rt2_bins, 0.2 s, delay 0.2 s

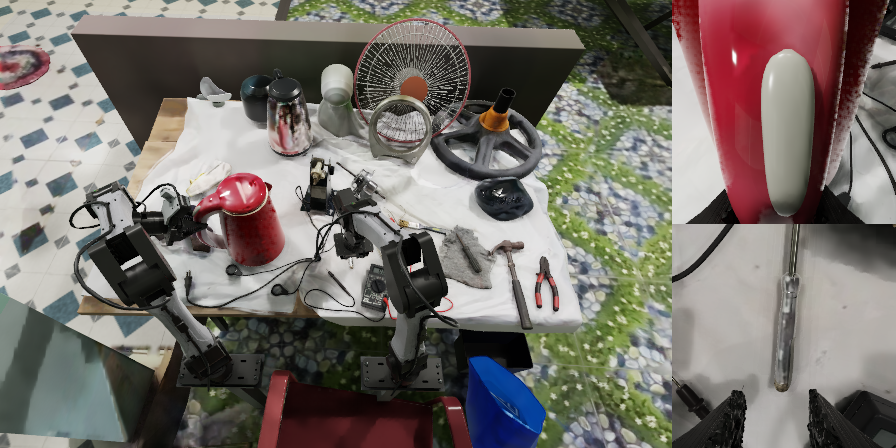R 315 -100 57, 8 2 -100, 17 -98 -1, 33. L 331 300 192, 37 -80 -48, -91 -42 -1, 27. Camera -183 -42 996, 54 -1 -84, 1 -100 2

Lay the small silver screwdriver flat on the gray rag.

0 130 128 119 129 129 129 164 128 128 128 128 128 128 255
